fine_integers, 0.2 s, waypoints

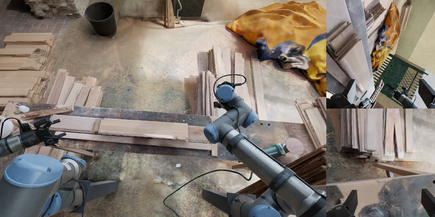R 547 -383 166, 22 -41 -89, -3 -91 41, 87. L 342 515 214, 57 -74 -36, 55 1 84, 87. Camera 154 -26 1013, 38 3 -92, 7 -100 0
54676,-38283,16604,27003,236,3120,8692,34242,51547,21409,16547,10251,1378,8727

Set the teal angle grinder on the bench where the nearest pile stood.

49253,-50866,15788,27881,-5351,1910,8713,34243,51562,21418,16532,10263,1375,8758
